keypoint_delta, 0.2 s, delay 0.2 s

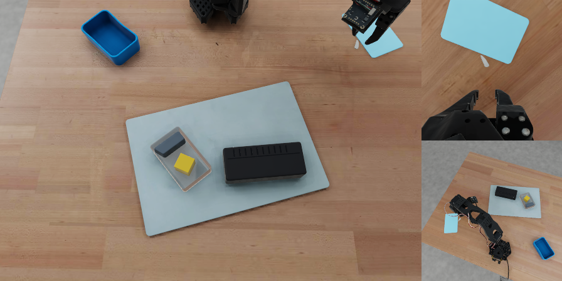R 258 412 326, 4 100 -2, 71 -4 -70, 19. Camera 469, -1 94 33, 100 1 0

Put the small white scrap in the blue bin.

R518530521497499499492501507
